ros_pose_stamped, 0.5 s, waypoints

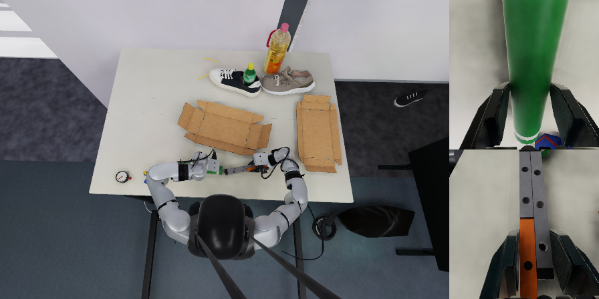R 271 -114 24, -19 74 -64, 97 23 -2, 26. L 255 122 28, 7 13 -99, -100 3 -7, 39. Camera 14 4 1000, 33 0 -95, 6 -100 2
right_pose: {position: {x: 0.2712, y: -0.1144, z: 0.0240}, orientation: {x: -0.566, y: -0.709, z: -0.255, w: 0.336}}
right_gripper: {position: 0.0261}
left_pose: {position: {x: 0.2552, y: 0.1217, z: 0.0284}, orientation: {x: -0.695, y: 0.715, z: 0.023, w: 0.071}}
left_gripper: {position: 0.0395}

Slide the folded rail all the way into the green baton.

right_pose: {position: {x: 0.2702, y: -0.1008, z: 0.0246}, orientation: {x: -0.571, y: -0.707, z: -0.260, w: 0.328}}
right_gripper: {position: 0.0000}
left_pose: {position: {x: 0.2535, y: 0.1212, z: 0.0274}, orientation: {x: -0.695, y: 0.715, z: 0.024, w: 0.067}}
left_gripper: {position: 0.0000}
